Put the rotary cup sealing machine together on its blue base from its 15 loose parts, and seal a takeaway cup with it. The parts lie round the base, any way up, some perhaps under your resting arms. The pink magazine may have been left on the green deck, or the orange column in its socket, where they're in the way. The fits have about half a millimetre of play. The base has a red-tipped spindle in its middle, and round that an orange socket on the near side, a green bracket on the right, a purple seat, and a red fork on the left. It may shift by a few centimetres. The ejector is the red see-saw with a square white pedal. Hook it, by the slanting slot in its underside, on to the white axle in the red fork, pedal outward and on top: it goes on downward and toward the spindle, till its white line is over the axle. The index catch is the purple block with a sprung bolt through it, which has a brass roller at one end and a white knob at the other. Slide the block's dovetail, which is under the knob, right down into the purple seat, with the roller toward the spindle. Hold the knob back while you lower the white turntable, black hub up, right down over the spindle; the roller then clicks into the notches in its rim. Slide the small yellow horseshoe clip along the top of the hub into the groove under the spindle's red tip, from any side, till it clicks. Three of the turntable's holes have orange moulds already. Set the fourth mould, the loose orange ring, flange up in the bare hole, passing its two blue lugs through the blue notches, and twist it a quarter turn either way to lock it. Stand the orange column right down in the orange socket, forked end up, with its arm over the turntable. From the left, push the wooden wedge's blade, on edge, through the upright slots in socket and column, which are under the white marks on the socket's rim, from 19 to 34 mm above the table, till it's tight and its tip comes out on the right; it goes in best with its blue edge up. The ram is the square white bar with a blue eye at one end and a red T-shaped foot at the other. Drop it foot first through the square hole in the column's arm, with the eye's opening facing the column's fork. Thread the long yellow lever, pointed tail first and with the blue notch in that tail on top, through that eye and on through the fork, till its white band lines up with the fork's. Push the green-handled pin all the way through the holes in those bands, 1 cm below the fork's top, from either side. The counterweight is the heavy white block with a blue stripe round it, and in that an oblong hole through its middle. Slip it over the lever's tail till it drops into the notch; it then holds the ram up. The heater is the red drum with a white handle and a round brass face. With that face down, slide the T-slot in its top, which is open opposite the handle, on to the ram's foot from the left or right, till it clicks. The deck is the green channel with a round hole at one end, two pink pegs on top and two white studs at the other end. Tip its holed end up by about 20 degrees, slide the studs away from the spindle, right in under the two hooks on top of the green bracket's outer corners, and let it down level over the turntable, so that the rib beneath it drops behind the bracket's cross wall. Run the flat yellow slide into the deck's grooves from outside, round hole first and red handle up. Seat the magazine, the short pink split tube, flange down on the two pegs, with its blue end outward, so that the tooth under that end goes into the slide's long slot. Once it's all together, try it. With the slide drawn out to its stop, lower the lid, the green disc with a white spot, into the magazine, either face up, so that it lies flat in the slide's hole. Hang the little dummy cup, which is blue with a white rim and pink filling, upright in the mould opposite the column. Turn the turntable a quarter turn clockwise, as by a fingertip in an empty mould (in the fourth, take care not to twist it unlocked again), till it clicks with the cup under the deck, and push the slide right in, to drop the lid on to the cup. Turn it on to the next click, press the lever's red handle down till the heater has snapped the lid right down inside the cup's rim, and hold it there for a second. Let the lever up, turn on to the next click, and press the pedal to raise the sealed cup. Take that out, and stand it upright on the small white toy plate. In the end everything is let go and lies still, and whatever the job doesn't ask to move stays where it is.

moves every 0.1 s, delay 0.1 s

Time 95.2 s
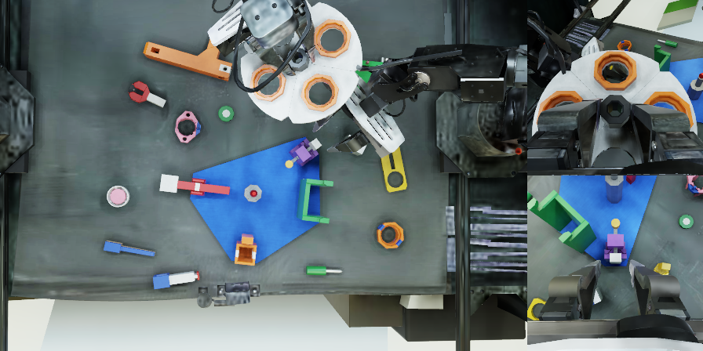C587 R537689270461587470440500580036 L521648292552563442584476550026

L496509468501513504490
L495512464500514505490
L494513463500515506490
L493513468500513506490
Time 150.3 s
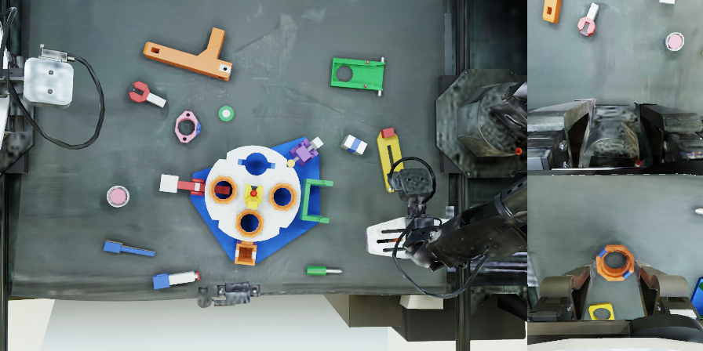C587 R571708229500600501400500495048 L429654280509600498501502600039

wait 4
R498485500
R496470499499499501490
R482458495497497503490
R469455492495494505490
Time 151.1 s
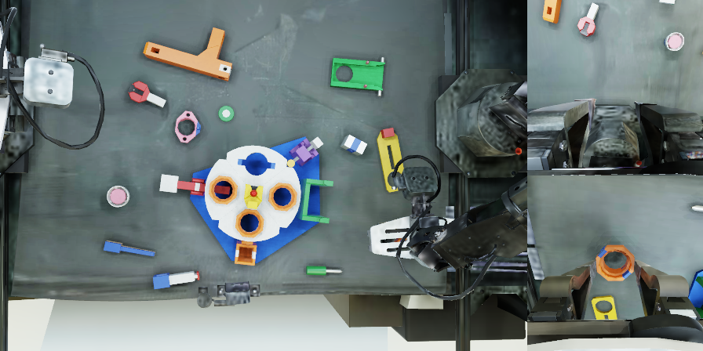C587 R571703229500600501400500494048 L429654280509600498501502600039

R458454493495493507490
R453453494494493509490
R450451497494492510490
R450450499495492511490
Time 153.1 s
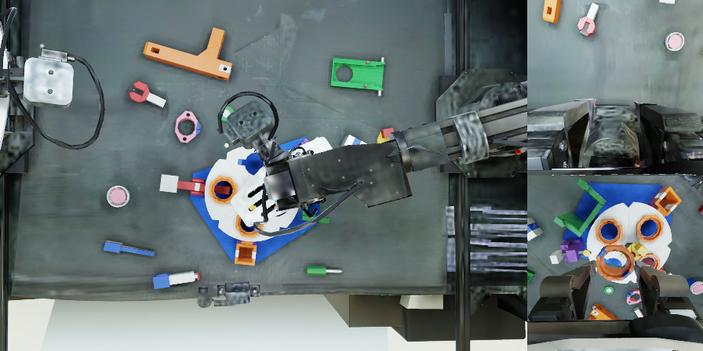C587 R514674253495600500417496444048 L429654280509600498501502600039

R483506519501496498490
R486505512
R489505509
R491505506500499502490
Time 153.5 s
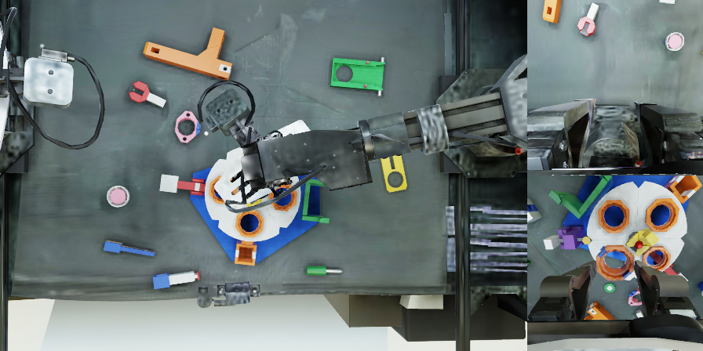C587 R510680258501600502420502441048 L429654280509600498501502600039

R493504505
R494503505
R495503506
R496504507500499501490
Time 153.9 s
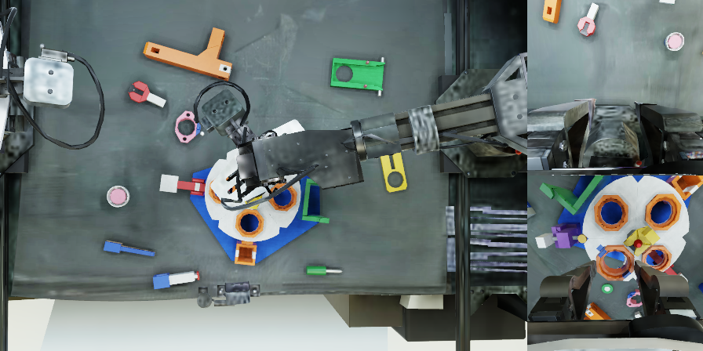C587 R509683258500600502420501440048 L429654280509600498501502600039

R496504507
R495502505
R495499504
R496496504
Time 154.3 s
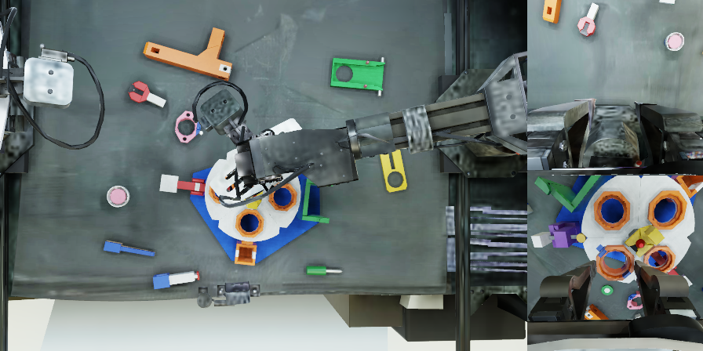C587 R509685259501600502420502439048 L429654280509600498501502600039

R497496504
R497496504
R497496503
R497496503
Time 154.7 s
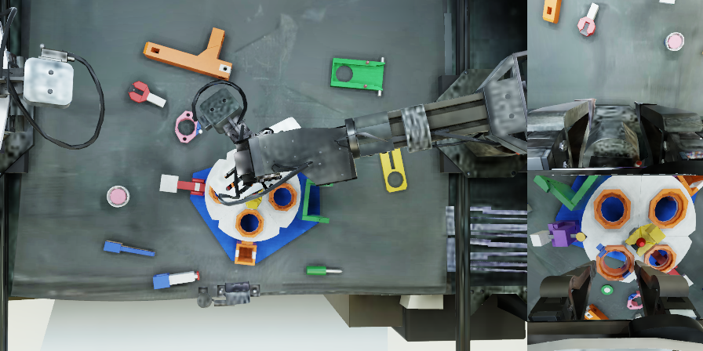C587 R509685260501600502420502439048 L429654280509600498501502600039

R497495502
R498496502
R498496502
R498496502
R497495502
R497495502
R498496502
R498495502
R498495501
R498495501
R498495501
R497498502
R497500504
R497502504
R498505504
R498506504
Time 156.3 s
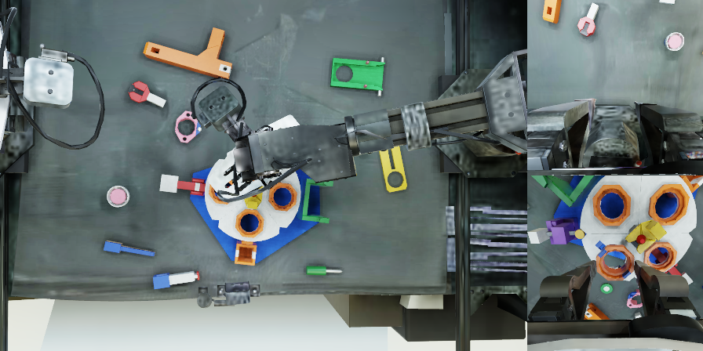C587 R508686261499600502420501439048 L429654280509600498501502600039

R498507504
R499505503
R500504503
R499502501
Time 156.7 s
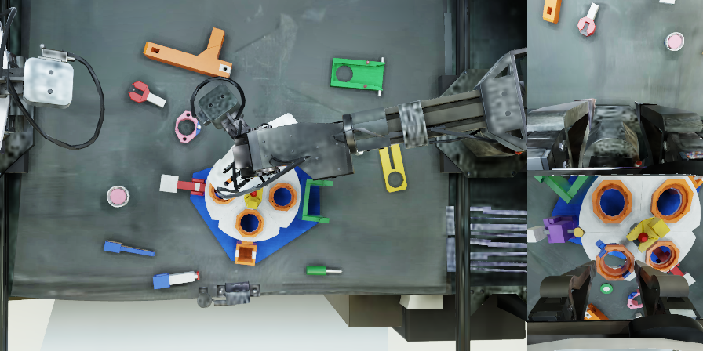C587 R507687261499600502420500439048 L429654280509600498501502600039

hold
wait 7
R500500501
R500501502
R501502502
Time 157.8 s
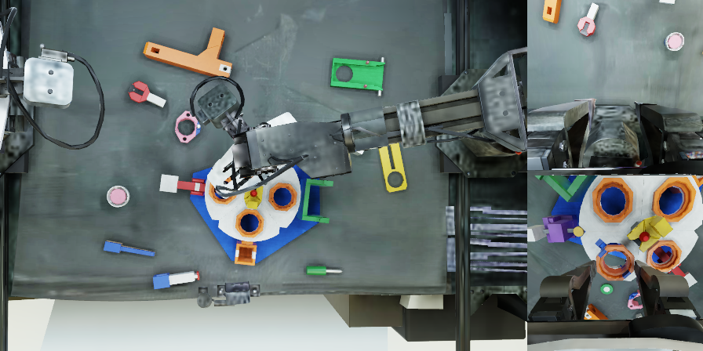C587 R507688262499600502421501439048 L429654280509600498501502600039

R502503502
R502504501
R502504501
R502506501
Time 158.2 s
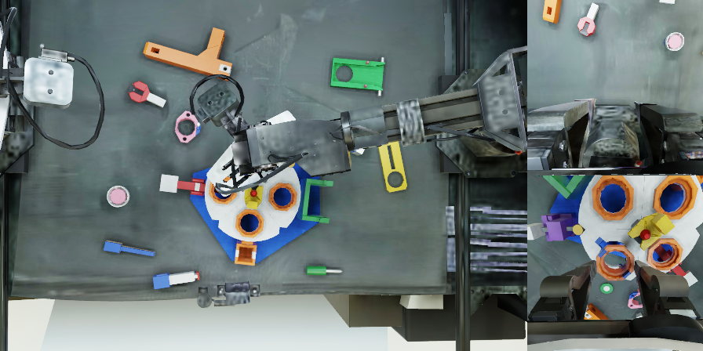C587 R507689262499600502421500439048 L429654280509600498501502600039

R503507501
R503507500
R502506500
R502508500
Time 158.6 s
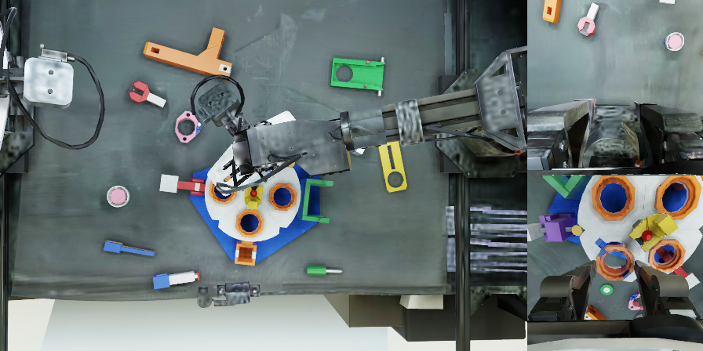C587 R507690263498600502421500439048 L429654280509600498501502600039

R502509500
R502510500
R502511500
R502511500
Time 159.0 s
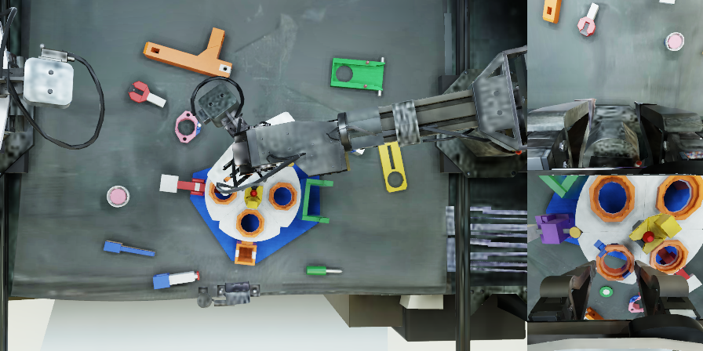C587 R507692263498600502421500439048 L429654280509600498501502600039

R502512500
R501510500
R501510500
R501509500
R501509500
R502509500
R501509500
R501509500
R501509500
R501509500
R501509500
R501509500
R501509500
R501509500
R501504500
R500499500
R500493499
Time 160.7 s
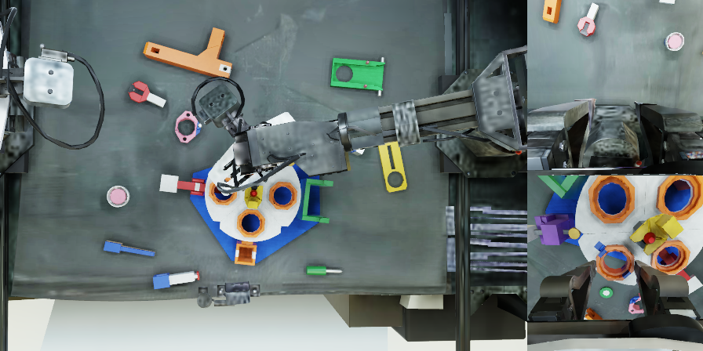C587 R507692263499600502421500439048 L429654280509600498501502600039

R500487499
R501481496
R502477493
R502479494
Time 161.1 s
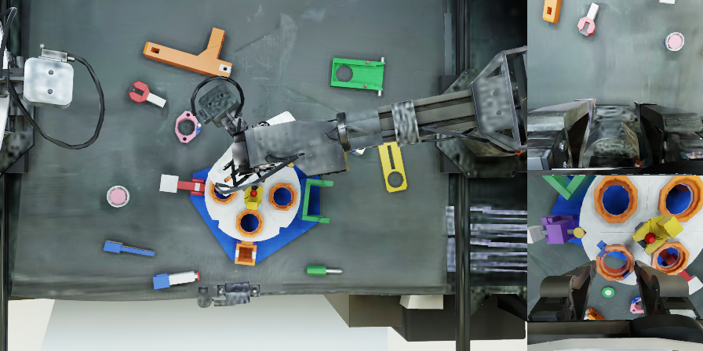C587 R508690263501600502421502439048 L429654280509600498501502600039

R500484494
R499492496
R497496498
R497498499
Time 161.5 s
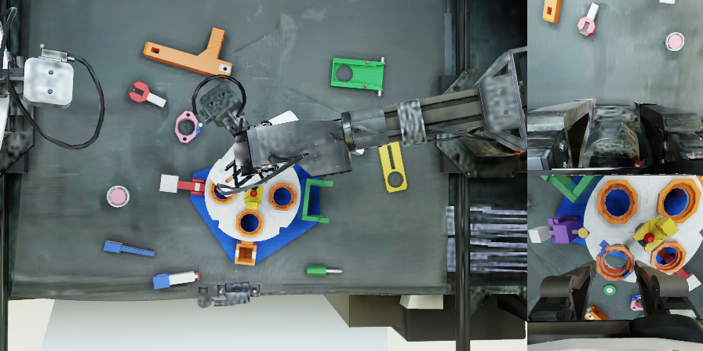C587 R508688262501600502421502439048 L429654280509600498501502600039

R498499499
R499498498
R500499498
R500498498
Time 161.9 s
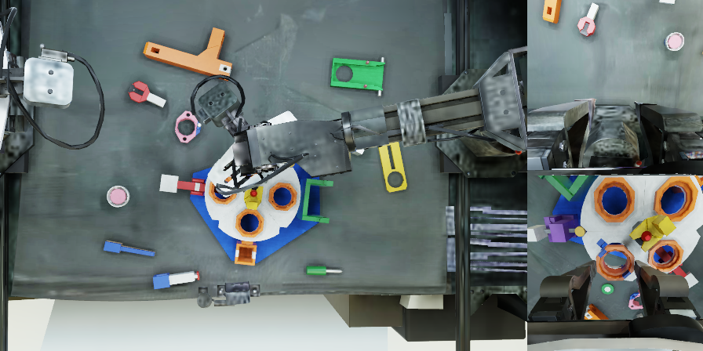C587 R508688262500600502421501439048 L429654280509600498501502600039

hold
R501499498
R501498498
R500498498
R501499498
R501498499
hold
R501499498
R501499498
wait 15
R500501501
R500502502
R501502502
R501503503
R500504502
R500505503
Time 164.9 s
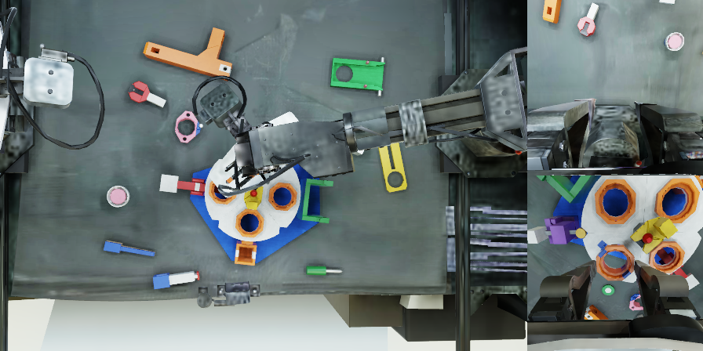C587 R508689262500600502421501439048 L429654280509600498501502600039

R500506502
R500506502
R500507502
R499506502
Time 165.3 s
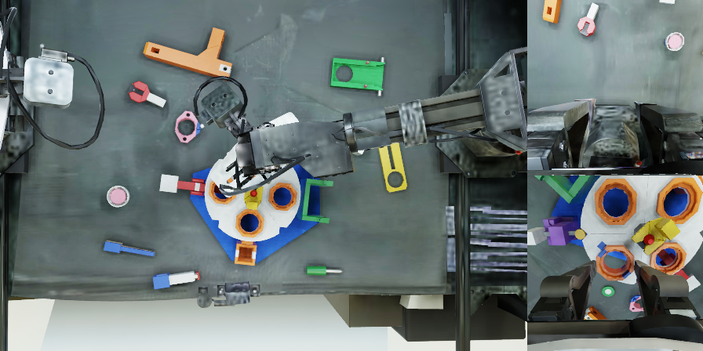C587 R508690262499600502421500439048 L429654280509600498501502600039

R499508502
R499511502
R500513502
R500514502
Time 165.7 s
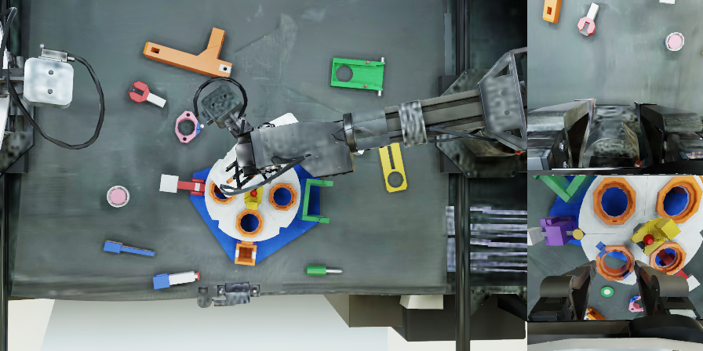C587 R508691262498600502421499439048 L429654280509600498501502600039

R500515502
R500514501
R501512501
R501509501
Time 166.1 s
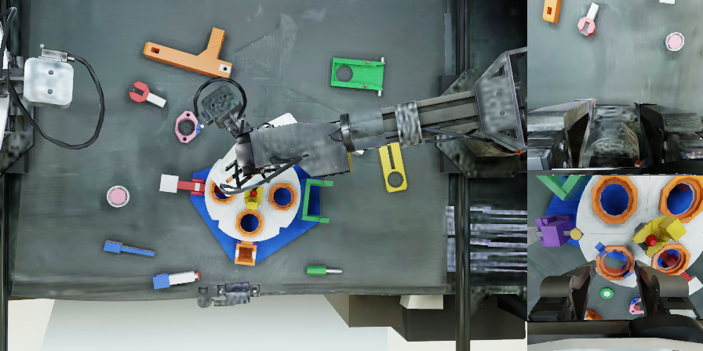C587 R508693262498600502421499439048 L429654280509600498501502600039

R501508501
R501507501
R501507501
R501507501
R501508501
R501507501
R501508501
R501507501
R501507501
R501507501
R501506500
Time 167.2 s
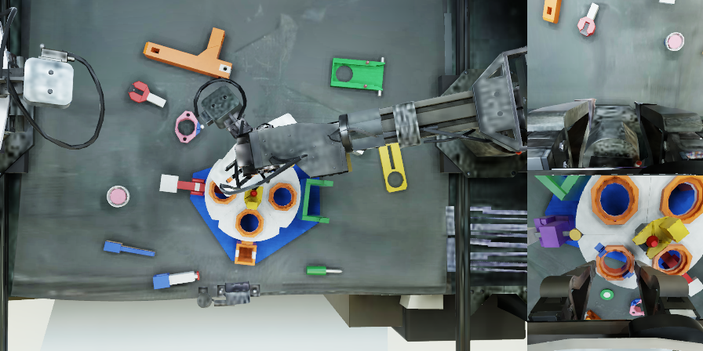C587 R508694262498600502421500439048 L429654280509600498501502600039

R501505500
R501505501
R501504500
R501503500
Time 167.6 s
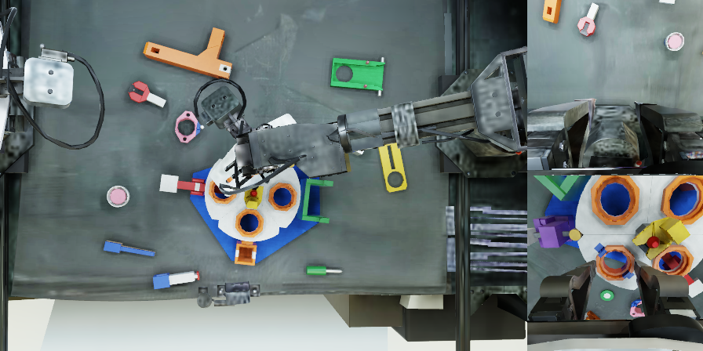C587 R508694262498600502420500439048 L429654280509600498501502600039

R500503500
R500503500
R501503500
R501503500
R500503501
R500503500
R500503501
R501503500
R501503501500507499490
R501502501499515499490
R500502501499520499490
R500502500499521499490
R500502500500521499490
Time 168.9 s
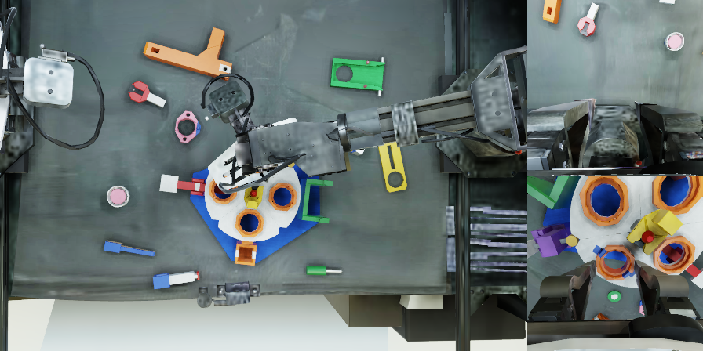C587 R508694262499600502411500454048 L429654280509600498501502600039

R501502500500521500490
R501502500500521500490
R501502501500521500490
R501501501500521500490
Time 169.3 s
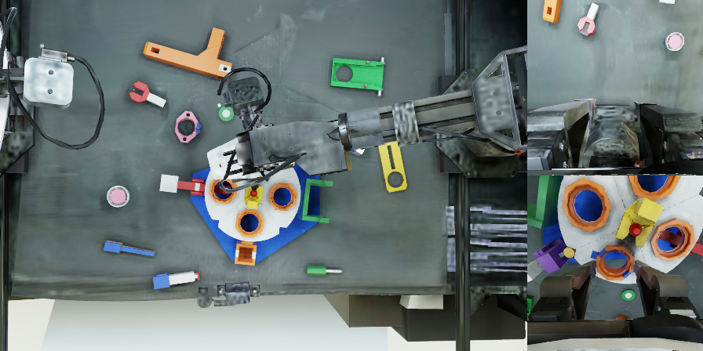C587 R508694262500600501402500480048 L429654280509600498501502600039

R501502501500521500490
R501501501500521500490
R501502500500521499490
R501501500500521499490
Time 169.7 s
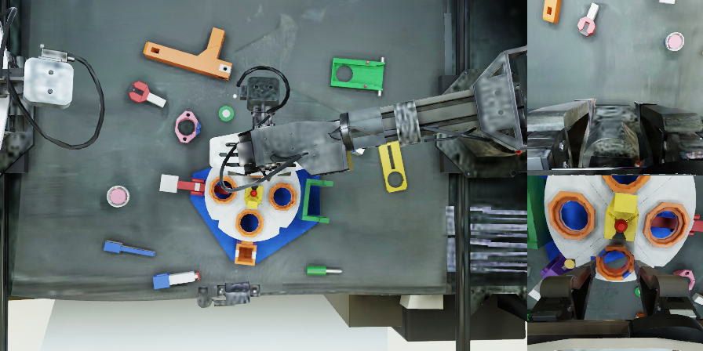C587 R509694262500600501400500506048 L429654280509600498501502600039

R501501500500521499490
R501502500500521500490
R501501500500521500490
R501501501500520500490
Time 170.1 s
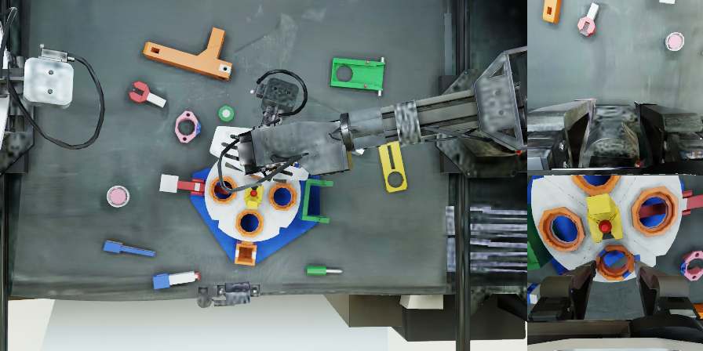C587 R509694262501600501407500536048 L429654280509600498501502600039

R501501500500520500490
R501501500500521500490
R501502500500521500490
R501502500500521500490
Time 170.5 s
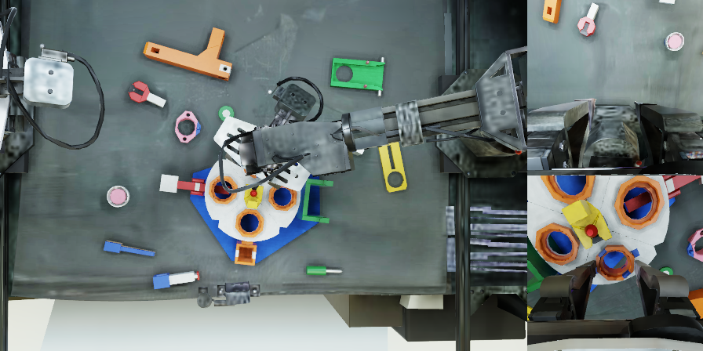C587 R509694261501600500418500557048 L429654280509600498501502600039

R501502500500521499490
R501501500500520499490
R501501500500520499490
R501501500500513500490
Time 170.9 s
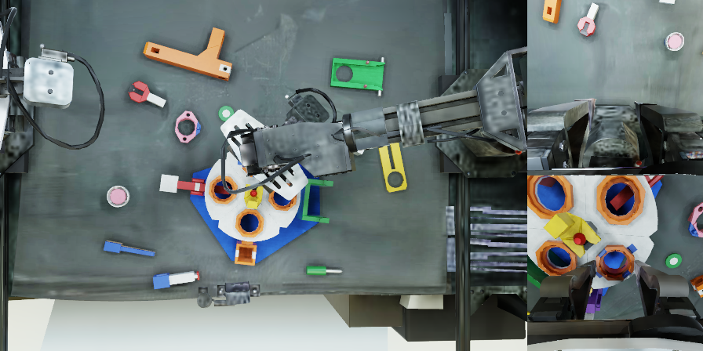C587 R509694261501600500438501578048 L429654280509600498501502600039

R501501499500506500490
hold
R502501500
R501501500501500500514
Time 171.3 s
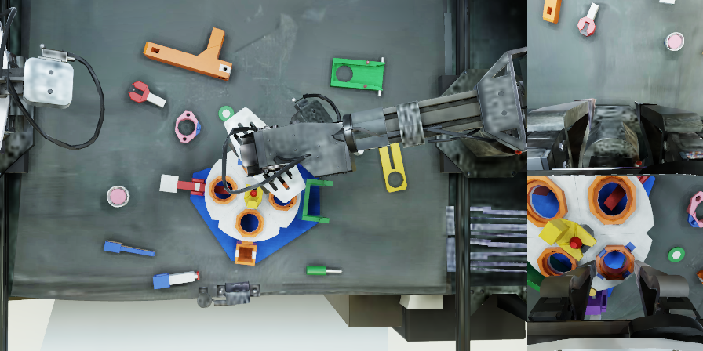C587 R509694261501600500442501581048 L429654280509600498501502600039

R501501500501500500511
R501501500501500499509
hold
hold
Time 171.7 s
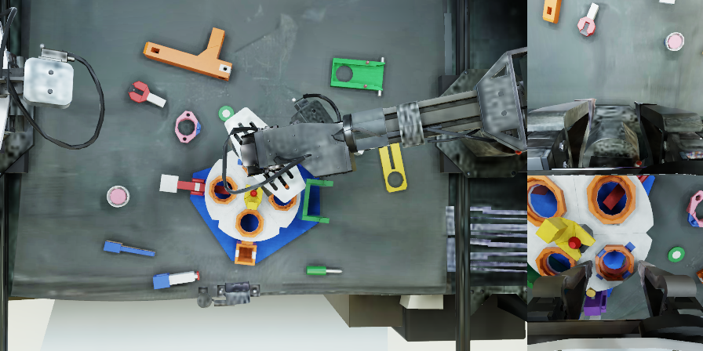C587 R510695261501600500442500581058 L429654280509600498501502600039

hold
hold
R499499499
R499498499
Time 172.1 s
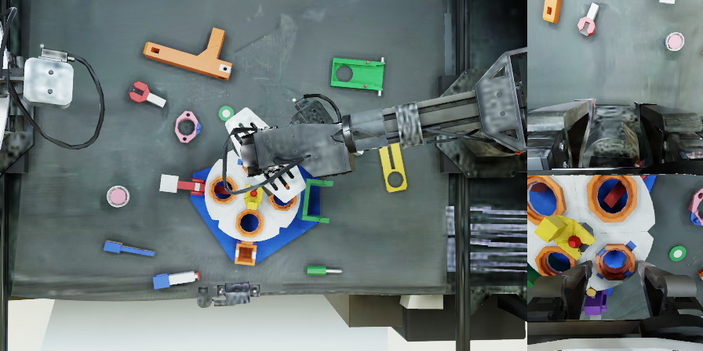C587 R510695261502600501442500581058 L429654280509600498501502600039

R499498499
R499498499
R498498500
R498498500
R498498500
hold
R498498500
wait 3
R499489500 L513504504500502501500
R499477500 L527508508501504501500
R499472500 L536509511501504501500
R501469501499498502500 L538510513501503500500
R502469502499497502500 L539511514501503500500
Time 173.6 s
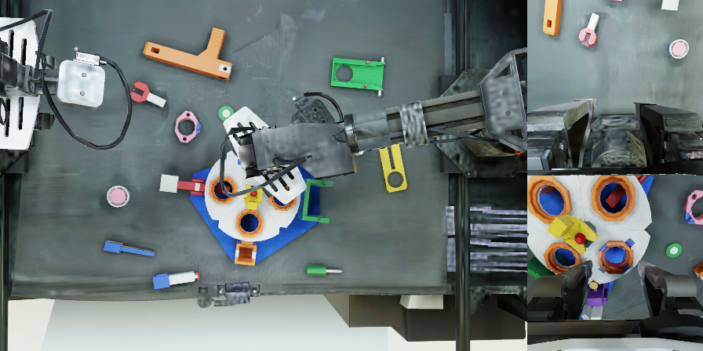C587 R510690261503600501441501581058 L437657282506600498506502600039

R502470502499496502500 L537512515500503500500
R504474503499492502500 L536514517500504500500
R507478505499489502500 L535515518501504499500
R508480506499489502500 L533515517501503499500
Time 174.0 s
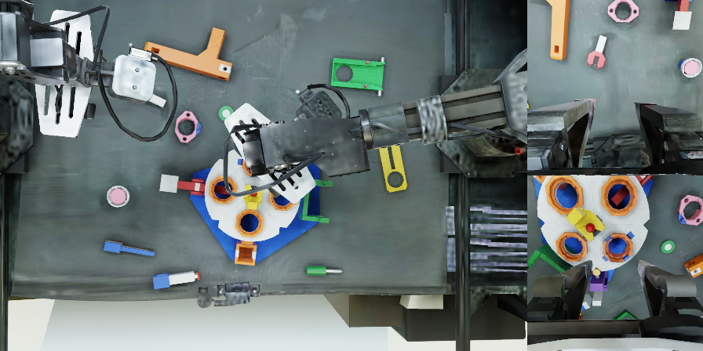C587 R511681261501600500435501576058 L449663287504600498512501599039

R511483507500488501500 L532516518501503500500
R514486507500486500500 L532517520500503500500
R515488507500486500500 L530518520500503499500
R515489508500486500500 L529520521500503499505
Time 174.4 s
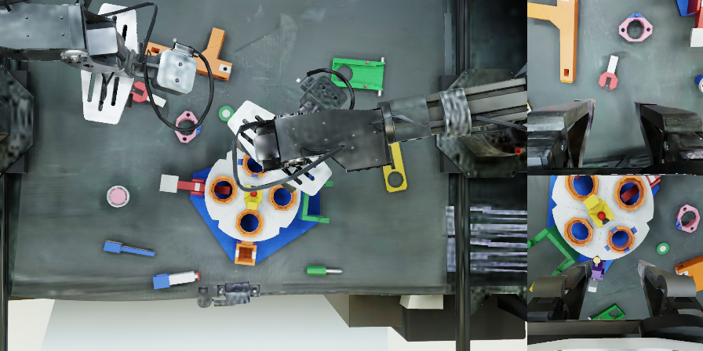C587 R514675262500600500422499563058 L460672293501600498517502598039

R515489509500486500500 L528520522500503499505
R515491508500486500500 L526520522500503499500
R516491508500486500500 L524521522500503499500
R516491508501486501500 L524523523501503499500
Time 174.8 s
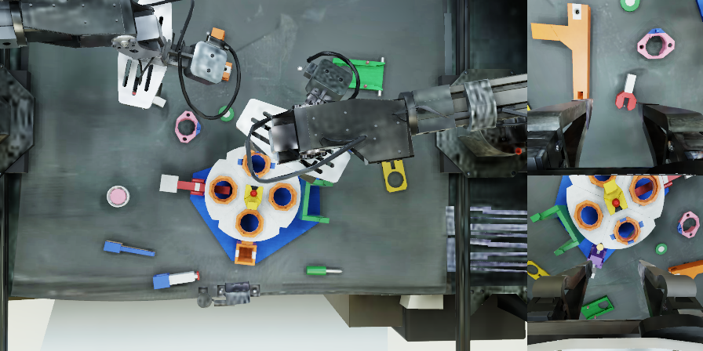C587 R519671264499600500412499547058 L469681300499600498522502597043

R515491508501486500500 L522522523501503498500
R517491508501485500500 L521523523500503498500
R518491509501484500500 L519525523500503499500
R515493509501487500500 L516520520
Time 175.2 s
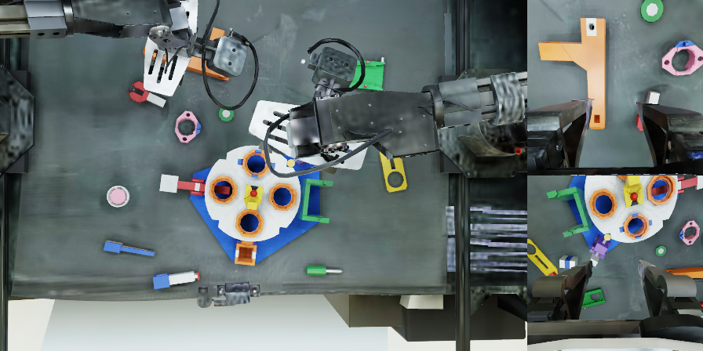C587 R523668265498600501405498532058 L475690305498600498527503596043

R517493509501485500500 L511520514
R520492509501482500500 L508521510
R522490510501480500500 L506513507
R523491510501479500500 L502504505
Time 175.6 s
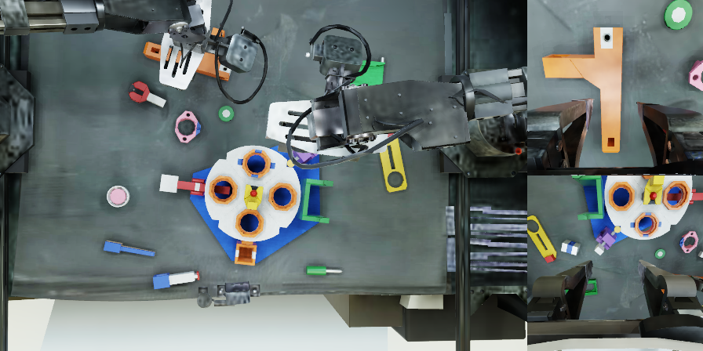C587 R529663268496600501400496508058 L479700309498600497528503596043

R523493510501479500500 L500497504
R524494509501479500500 L499496503
R523495509501479500500 L499496503
R524495508502479500500 L499496503
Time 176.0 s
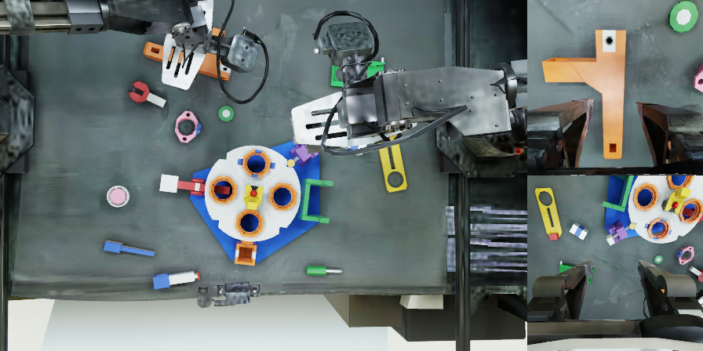C587 R536660270495600501402495480058 L479700309498600497528503596043

R523495508502479500500 L499496503
R523496508502479499500 L499496503
R523498509502479499500 L499496503
R523499509501479499500 L499496503
